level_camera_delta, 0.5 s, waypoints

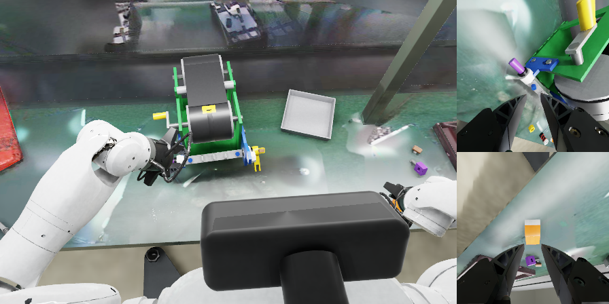R 484 807 325, 30 87 40, -79 -1 61, 32. L -124 730 401, 37 85 38, 45 -52 72, 35. Camera 872, 0 87 50, 100 0 0

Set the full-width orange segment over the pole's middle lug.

R496524496500499500523 L500500500500500500501
